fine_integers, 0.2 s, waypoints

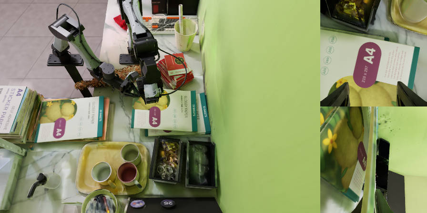R 291 240 84, 46 87 -19, 8 17 98, 6. L 387 311 205, 44 7 -89, 21 -98 3, 50. Camera 828 345 1014, -45 0 -89, 0 100 0
29123,24047,8376,5322,21388,17715,582,38695,31138,20497,-30210,-3367,-7189,4964

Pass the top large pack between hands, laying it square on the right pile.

28913,20580,14598,4600,20292,18772,0,38765,27225,21636,-32080,-3737,-8902,5098
